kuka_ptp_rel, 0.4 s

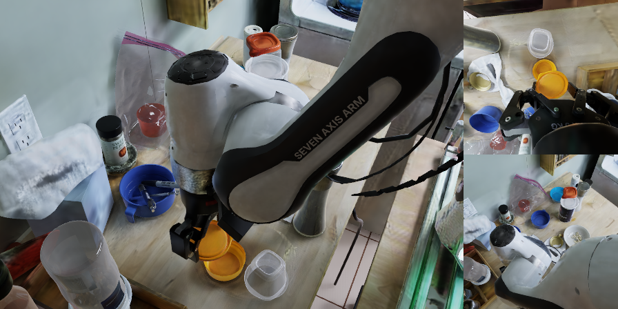R joints 96 19 -58 -137 27 144 23, 396 300 83, -1 0 -100, 9 100 0, 80. Camera 163 650 713, 34 -62 -71, -87 -49 1

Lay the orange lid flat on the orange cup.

PTP_REL {A1 -1.35, A2 1.11, A3 2.86, A4 -2.30, A5 3.37, A6 3.07, A7 -2.42}
GRIP(39.7)
